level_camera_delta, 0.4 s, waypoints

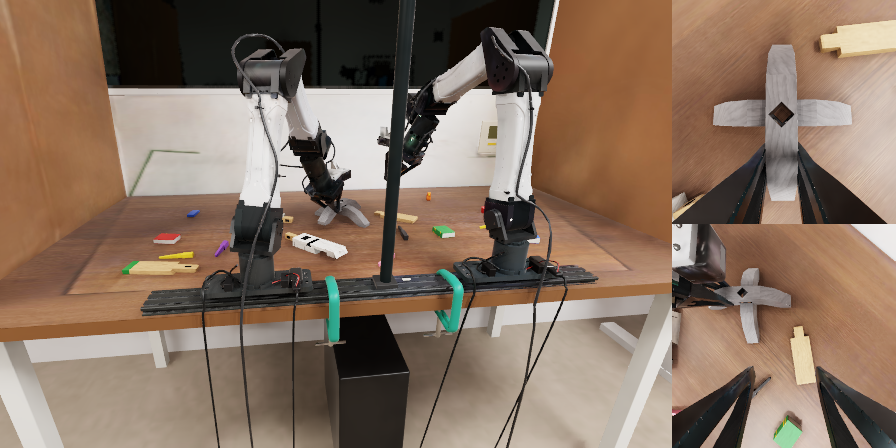R 167 233 1009, -40 87 30, 61 0 79, 63. L -8 328 994, 30 86 40, 81 -1 -59, 26. Camera 378, 0 36 93, 100 0 0

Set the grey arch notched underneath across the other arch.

R500500500500500500499 L501502502500500500488
